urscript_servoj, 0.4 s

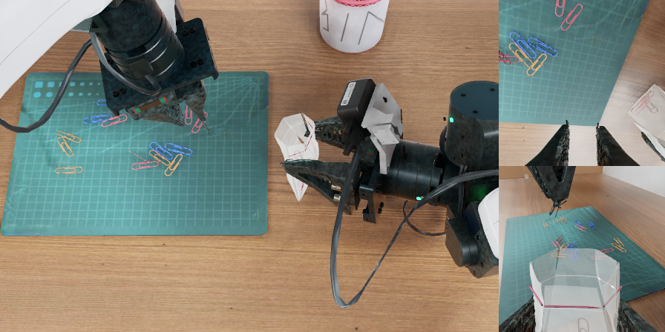R joints 13 123 40 63 -56 -15, 368 -16 70, 32 93 -19, 94 -33 -2, 48. L joints -17 115 96 -65 13 -32, 384 101 115, 3 -24 -97, 27 -93 24, 19. Camera -22 7 715, 50 5 -87, 4 -100 -3
servoj([0.2319, 2.1430, 0.7022, 1.1055, -0.9773, -0.2596]) # right
rq_move(123) # right
servoj([-0.2920, 2.0038, 1.6694, -1.1289, 0.2212, -0.5585]) # left
rq_move(202) # left

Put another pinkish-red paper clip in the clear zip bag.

rq_move(138) # right
servoj([-0.1974, 1.9618, 1.6026, -1.0875, 0.1667, -0.6866]) # left
rq_move(201) # left
